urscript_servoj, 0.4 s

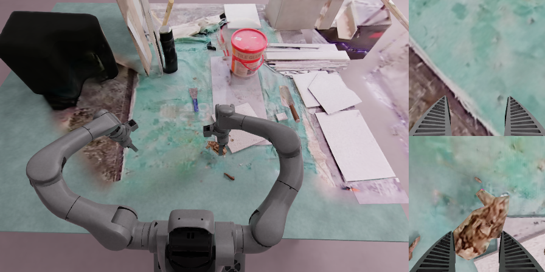R joints 63 -30 -117 -98 43 -55 60, 511 -105 67, 0 0 -100, 100 4 0, 77. L joints -96 61 154 -109 -82 62 -14, 506 400 92, 25 7 -97, -65 -73 -22, 99. Camera -88 -44 1187, 52 2 -86, 3 -100 -1
servoj([1.0928, -0.5292, -2.0361, -1.7076, 0.7578, -0.9588, 1.0495]) # right
rq_move(91) # right
servoj([-1.6822, 1.0574, 2.6845, -1.9012, -1.4254, 1.0773, -0.2463]) # left
rq_move(45) # left

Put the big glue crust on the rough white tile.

servoj([1.0832, -0.5856, -2.0756, -1.5844, 0.7453, -0.9632, 1.0763]) # right
rq_move(102) # right
rq_move(42) # left
